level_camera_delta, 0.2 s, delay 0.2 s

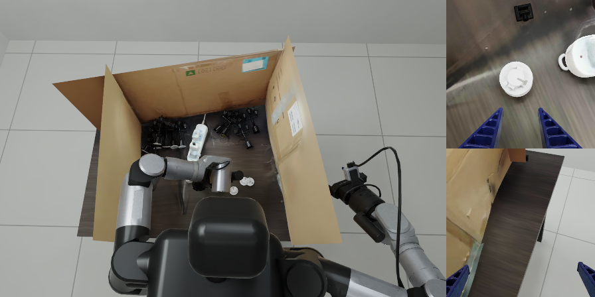R 396 1074 281, -30 59 75, 94 4 35, 103. L -135 1241 309, -46 87 20, 41 0 91, 37. Camera 1305, -1 94 34, 100 1 0

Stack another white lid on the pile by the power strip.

L587514472498571499501
